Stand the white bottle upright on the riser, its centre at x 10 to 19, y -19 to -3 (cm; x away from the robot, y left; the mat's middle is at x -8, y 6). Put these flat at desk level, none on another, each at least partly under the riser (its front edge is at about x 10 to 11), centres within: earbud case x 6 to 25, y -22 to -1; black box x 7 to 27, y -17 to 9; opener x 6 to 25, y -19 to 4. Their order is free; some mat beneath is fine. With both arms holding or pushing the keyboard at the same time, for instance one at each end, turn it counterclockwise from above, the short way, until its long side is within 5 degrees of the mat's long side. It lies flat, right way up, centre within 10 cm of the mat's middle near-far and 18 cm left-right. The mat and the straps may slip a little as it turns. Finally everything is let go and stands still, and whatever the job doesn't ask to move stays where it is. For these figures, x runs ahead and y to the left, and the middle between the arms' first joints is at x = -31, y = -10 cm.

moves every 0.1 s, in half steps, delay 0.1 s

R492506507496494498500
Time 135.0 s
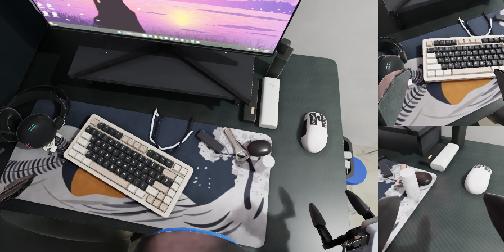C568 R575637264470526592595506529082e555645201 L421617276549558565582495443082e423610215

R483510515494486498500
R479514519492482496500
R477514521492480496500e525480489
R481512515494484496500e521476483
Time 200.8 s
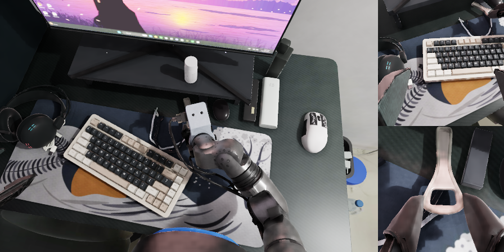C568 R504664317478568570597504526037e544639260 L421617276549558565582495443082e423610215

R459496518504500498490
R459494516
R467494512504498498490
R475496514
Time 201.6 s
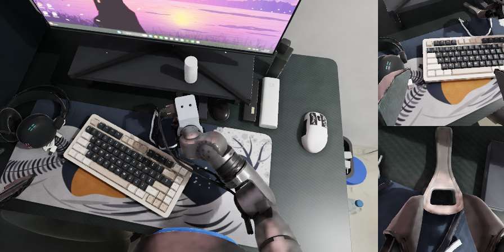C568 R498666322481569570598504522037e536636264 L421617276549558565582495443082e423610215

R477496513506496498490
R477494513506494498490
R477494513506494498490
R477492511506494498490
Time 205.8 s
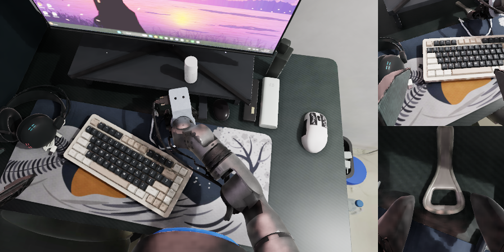C568 R493670330482567572598505520055e529630267 L421617276549558565582495443082e423610215

R486496495500492496500
R484496493500492496500
R486496495500494496500
R486496495502494496500
R488496495502494496500
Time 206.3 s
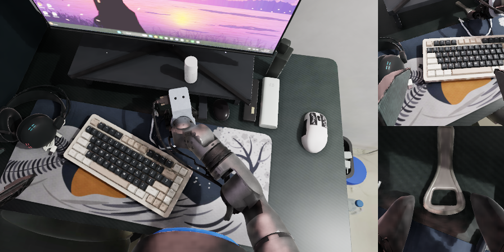C568 R493670330482567572598505520055e529630267 L421617276549558565582495443082e423610215

R486496495502494496500
R484496493502492498500
R487486487502494496500 L502508504500498500500
R485476481500492498500 L504518508500496500500
R485466479502494498500 L505526510498494500500
R485460479502494498500 L507528510498494500500e503502490
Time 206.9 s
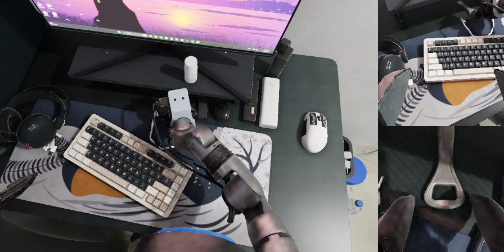C568 R494668329483567572598504520055e530631266 L421618277548558566583495444082e423611214

R485460477502494498500 L507528512498494500500e503500490
R485460477502492498500 L509526513500494500500
R485462477502492500500 L509524513500494500500
R485462477502492500500 L509526511500494500500
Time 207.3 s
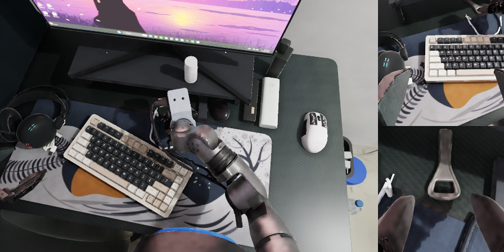C568 R494663325483568572598503520055e532632266 L422623279544559568585496448082e424612213

R485472483502494500500 L506518506
R487482479504488498493 L507520508498494500500
R491490475504484498493 L507524512498494500500
R490488469504480498495 L509530513498492500500
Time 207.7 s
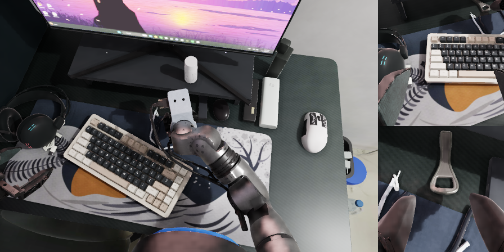C568 R494660323482568571598504522051e533633265 L423627280541559569587496451082e424614213

R488488467502480498500 L507532512498492500500
R486490467502478498500 L509532513498492500500
R488490467502478500500 L509532515498492500500
R490490469504480500500 L509530513498494500500
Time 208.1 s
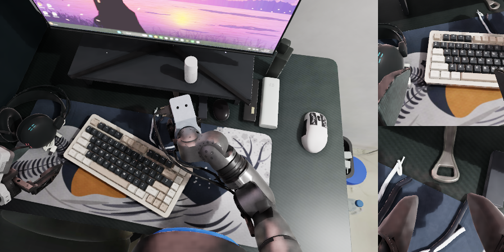C568 R495660318476568570596504529048e537636263 L424632283537560571590496456082e424617214

R488490467504480500492 L509530513496494502500
R488490467502480498492 L509530515496494502500
R488492467502478498495 L511530517496492502500
R490494465502478500500 L511530519496492500500
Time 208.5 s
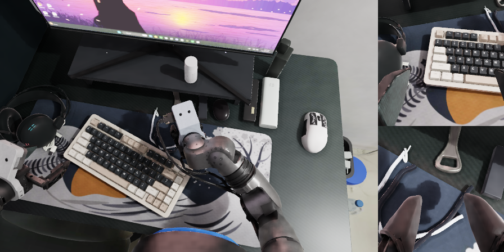C568 R496659314471567568593504537041e541638262 L425637285533562571592497460082e425620215

R492494465502480500500 L511530517496494500500
R488492465502478500500 L511530517496494500500
R488492467502480500500 L511528515496494502500
R492494467502480500492e507508490 L511524519494494502500
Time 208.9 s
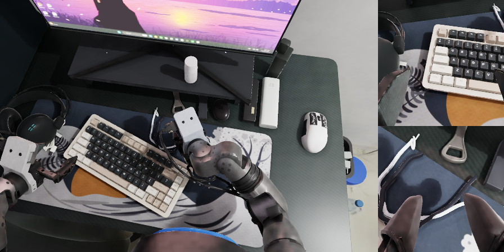C568 R497659309465567565590503544041e544639260 L426642289529563572594497465082e425622218

R490494465502480500492 L513524521492496502500
R494492468502480500495 L513522525492496502500
R494492468502480500500 L511524525492496502500
R492494465500480500500 L511524523492496502500
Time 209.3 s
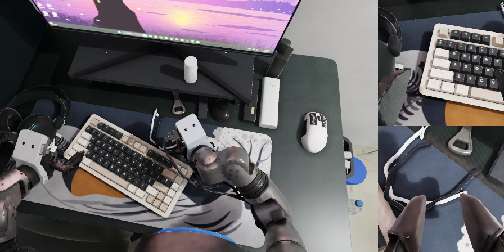C568 R498659305460567563586503551033e547640258 L428645293526566570595497468082e425624222

R492494465502480500500 L511524523492496504500
R492496467502480500500e524494497 L511520521492496504500
R494496468502480500492e526492500 L513518523490496503500
R490496465500480500492 L513516525490496501500
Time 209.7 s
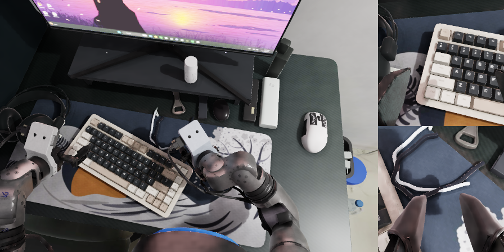C568 R500659301456567560582503558031e550641257 L430649297523569568596497471082e424625227

R486494463500478502500 L512514527488498501500
R492498461500480502500 L510516527488498503500
R496500462500480500500 L510516527488498503500
R494498464500480500500 L512516527488498503500
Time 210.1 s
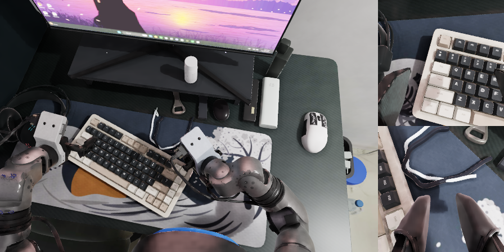C568 R500658296450567555576503565026e555640256 L432651302521573565596496473082e425625234

R494496468500480500500e522488499 L511514525488498503500
R496498466500482500492e524486497 L511514525488498503500
R494498464500480502492 L509512525488498503500
R490496461500480502495 L510510527488498505500
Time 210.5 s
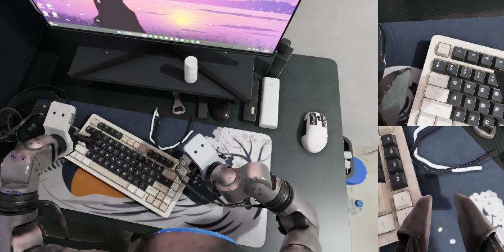C568 R502658292446567551571503571021e559638254 L434653307520577560597495474082e426624242

R494500464500480500500 L508510529488498505500
R498500466500482500500 L506510528490498505500
R500500468498482500500 L504512526490498505500e510480537
R500498472500484500500 L505510524490500505500e510480535
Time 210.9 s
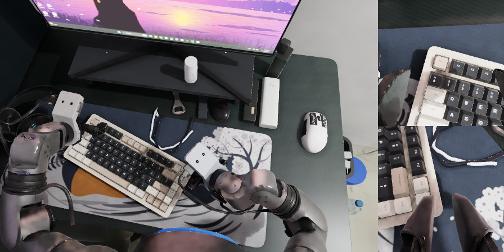C568 R502658286441567545563504577018e562637252 L436654312518581555597495476082e428623249

R497500480500488500500 L507504518494500502500
R499500480500490500492 L507502518496500502500
R499500480500490498492e514488499 L507502518496500504500
R501500480502490498495e516488497 L507498522496500504500
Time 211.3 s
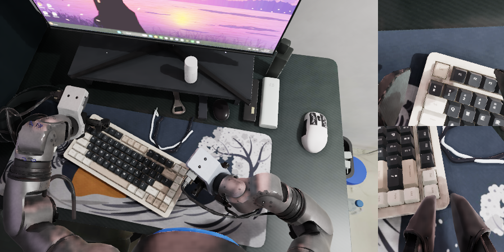C568 R502658283438567542559505580013e564637251 L437656315516584551597495477082e430621254

R495502478500488500500 L505500518494500504500
R493500478500488502500 L503500516496500504500
R497502482500490500500 L503500516496500504500
R497502482500492500500 L505498516
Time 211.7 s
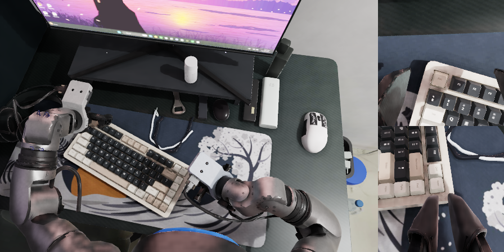C568 R503658280436566539555504583010e567635250 L437657318515586548597495478082e432620258

R499502486500492500500 L505496516498500502500
R499502486500492500500 L505494516
R499500488500494498500 L505492516500500504500
R497500488500494500500 L505492516e507482514
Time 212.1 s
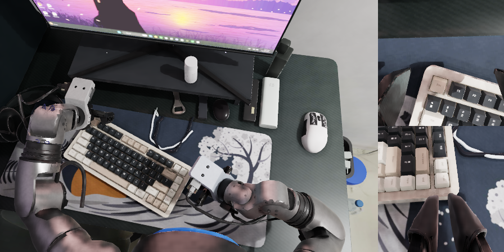C568 R503658279435566537553504585010e568635249 L438658320514588546598495479082e434619261

R499500486500494500500 L505492516500502504500e507480514
R499500486500492500500 L509494517
R499500488500494500500 L507494516500502500500
R499502488500494500500 L509494517500502500500
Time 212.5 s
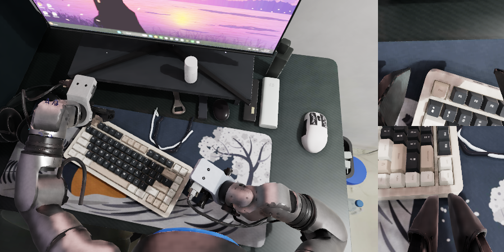C568 R503657277434566535550504586010e569634249 L438658321513589544598496479082e435617263

R499502488500494500500 L505492516
R499502488500494500500 L505492516500500502500
R499500490500494500500 L505490516
R498500492 L503488514
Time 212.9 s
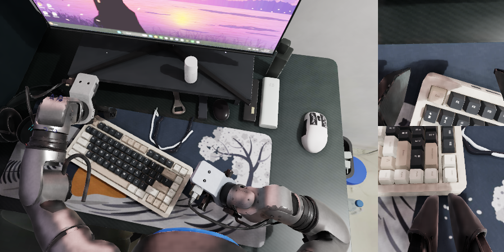C568 R504658276433566534548504587010e569634248 L439659323513590542598495480082e436616265

R498502494 L501488510
R498502496 L503486510
R498502496 L505486512504504502500
R498502496 L505486512504504502500
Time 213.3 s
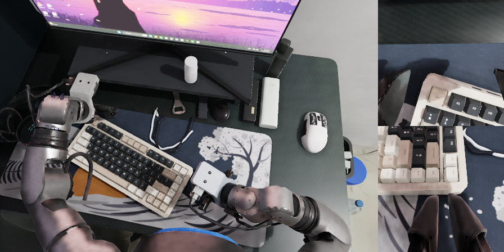C568 R504657275433566533548504588010e570634248 L439659323513590541598495480082e437616266

R498502496 L503486510504502502500
R498502496 L505486510
R498502496 L505484510506502502500
R496502496 L505484510506502500500
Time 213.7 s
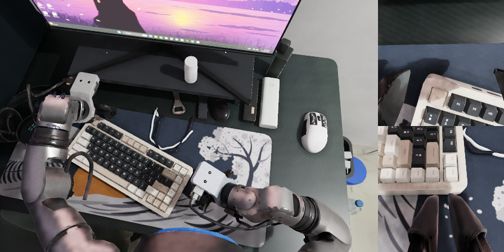C568 R504657275433566533548504588010e570634248 L439659323513590541598495480082e437616266

R496502496 L507484510506504500500
R496502496 L505488508
R496502494 L504488508
R496502494 L504488508
R496502494 L504488508
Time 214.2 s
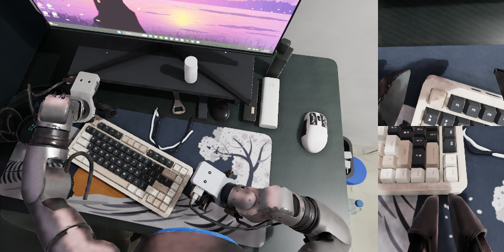C568 R504657275433566534548504588010e570634248 L439659323513590542598496479082e437616266

R496502496 L504488508
R496502496 L502488508
R496502494 L504488508
R496502494 L502488508
R498502496 L502486508
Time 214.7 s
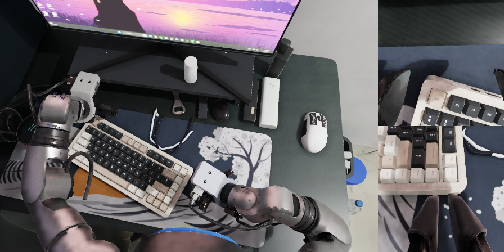C568 R504657275433566534548504588010e570634248 L439659323513590541598495479082e437616266

R498502496 L502486508
R498502496 L502486508
R498502496 L502486508
R498502496 L504486508
R498502496 L504488506
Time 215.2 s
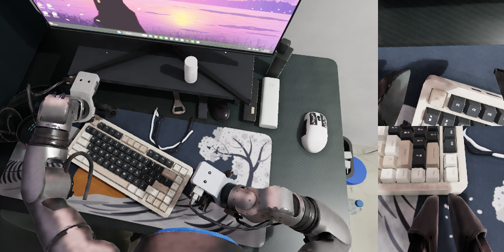C568 R504657275433566533548504588010e570634248 L439658323513590542598496479082e437616266

R498502496 L502492504
R498502496 L502494504
R498502496 L502496504
R498502496 L500496504
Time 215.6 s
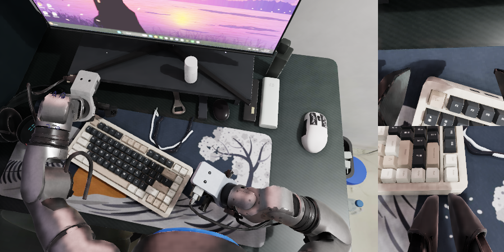C568 R504657275433566533547504588010e570634247 L439658324513590542598496478082e437615266

R498514498 L500508504
R498524498 L502518504
R500532502 L502528504
R500532504 L500530504
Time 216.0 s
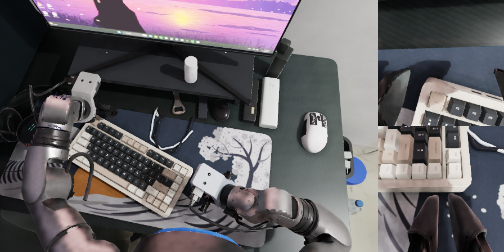C568 R504660275433566532547505588010e570635246 L440660324514590542597496478082e438616266

R500532504 L498530506
R500532506 L498530506
R500530504 L500528504
R492518507 L508518495
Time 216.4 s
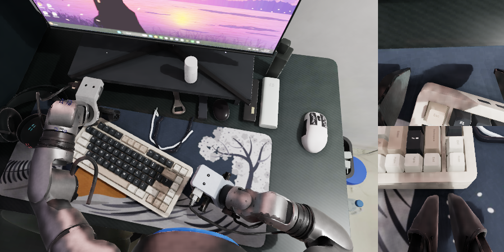C568 R504666275433566533547505588010e570636244 L439666324513589543598496478082e438619266

R481506511 L517508485500502498500
R481500509 L523498487
R486492507502500502500 L526490496501504490500
R483480509504500508500 L536490496497506486500
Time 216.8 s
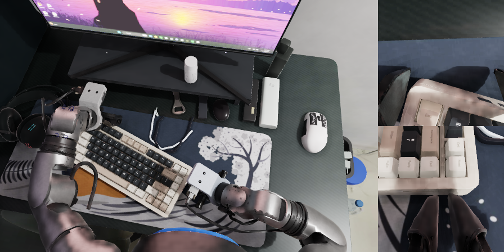C568 R502667277433566533547504588010e568637245 L440668322512590543598497478082e437621264

R481472513507500510500 L548490495495508480500
R477462517509502515500 L559488494495510476500
R471454518511502519500 L568486494496514472500
R469452518511500519500 L570490494496514474500
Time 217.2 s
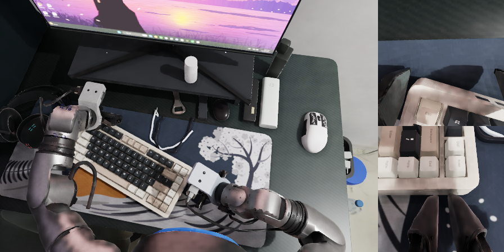C568 R502667277434568532547505588010e568637245 L441667322514589543598495479082e437621264

R465452520513496521500 L555494485493510476500
R462452524515490521500 L543496479493504478500
R458452525515486521500 L536498472493500478500
R458450525515486521500 L532498470493500480500
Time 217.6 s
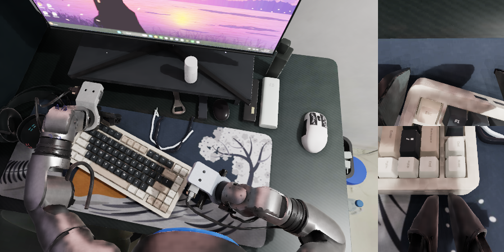C568 R502667277433568529544505590010e568637246 L440666321514589543598493481082e436621263

R458450525515486521500 L534496472495500478500
R458450523517490521500 L541496478495504478500
R458452523517488521500 L541496480495504478500
R457452521517486521500 L539498478495502478500
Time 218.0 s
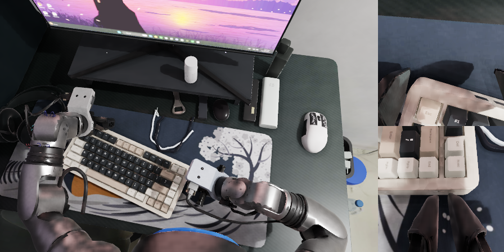C568 R501666278431568524538506592010e568635249 L436665317511589544599493488082e433622259

R455454521515484521500 L538500474497502478500
R455454519515486521500 L538500476497502478500
R457454519515486521500 L541498480497504478500
R457454519515486521500 L545498483497504476500
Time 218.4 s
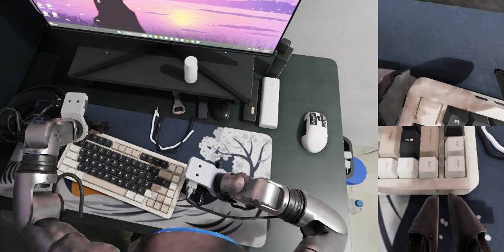C568 R500666278429568519532506595010e568633251 L432665313508589544600494495082e431623256

R457454517515488521500 L547498485497506476500
R457454517515488521500 L547498485497508476500e493498490
R457454515515488521500 L549500487497508478500e493496490
R457454515515488521500 L549504487499508478500
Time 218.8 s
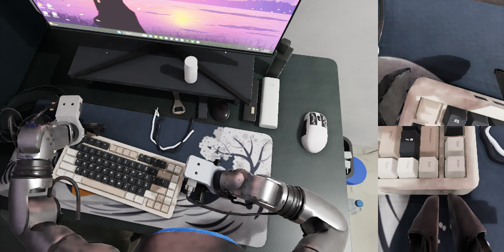C568 R499666279429568516527506596009e568632252 L430665311506589545600493500082e430623253

R459452516515490521500 L549504487499508478500
R457452513515490521500 L551500487499510476500
R457452513517490521500 L551498491499510476500
R457454513515490521500 L551498491499508476500
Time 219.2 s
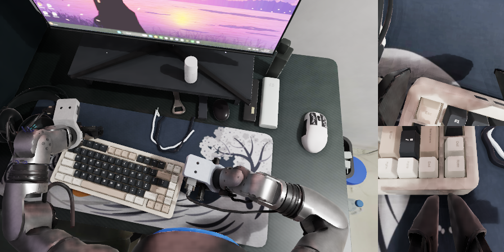C568 R499666279428568514525507597009e568632253 L429665309504589545600494503082e429622251

R457454513515488521500 L549500491499508478500
R457454513515488521500 L549500491499508478500
R457454513515488521500 L549500491497510478500
R457452511515490521500 L549500491499510476500e496496494
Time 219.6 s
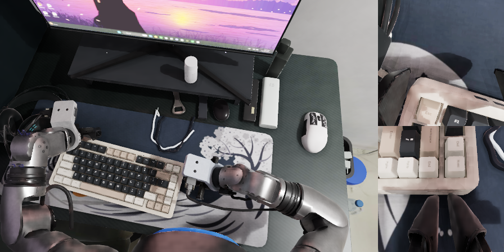C568 R498666279428568511522507597009e567631254 L428665308503589545600494506082e428623250

R455452511515490521500 L549502489499510476500e495496492
R455452511515488521500 L549504489499508478500
R455454511515488521500 L549502491499508478500
R455454511515488523500 L549500493499508478500
